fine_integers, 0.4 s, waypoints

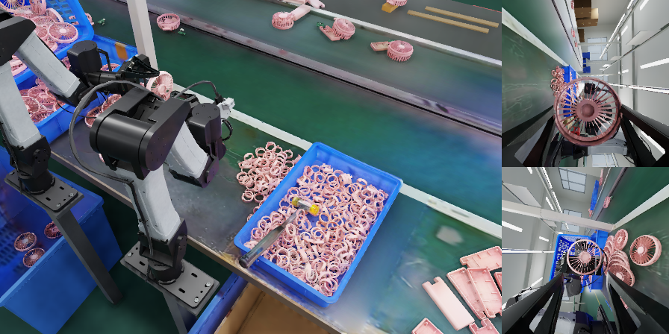R 300 -17 178, 46 89 -2, 16 -10 -98, 62. L 324 80 172, 41 -91 -2, -1 -3 100, 89. Camera -215 -559 775, 55 36 -75, 55 -84 0
30018,-1715,17835,-15951,2285,-5198,6200,32378,7990,17233,15708,3148,3415,8852

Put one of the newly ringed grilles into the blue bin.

30501,-5836,15785,-19072,3693,-6992,6160,32606,11593,16376,17399,4183,6233,7674
